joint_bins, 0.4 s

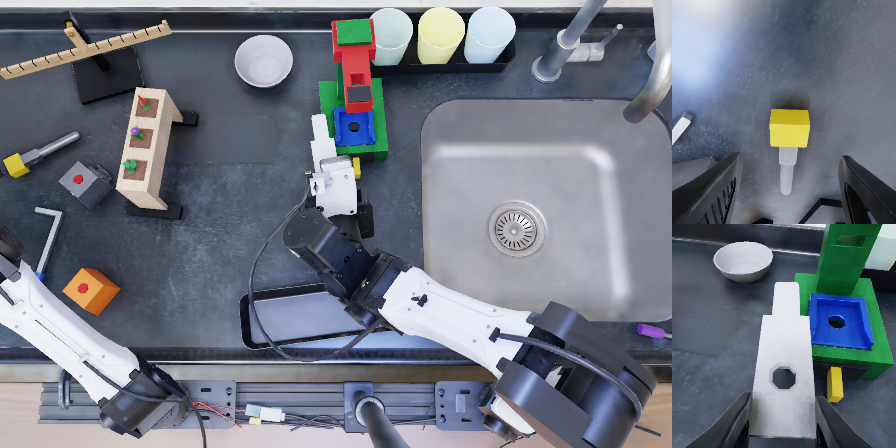R joints 54 91 43 7 37 27, 318 11 96, 83 13 -54, 16 -99 0, 36. L joints 44 140 132 -82 13 -78, 367 550 64, 12 -16 -98, 85 53 2, 57. Camera 60 0 885, 24 0 -97, 1 -100 0

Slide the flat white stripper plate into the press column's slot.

110 114 131 125 120 121 0 128 128 128 128 128 128 152
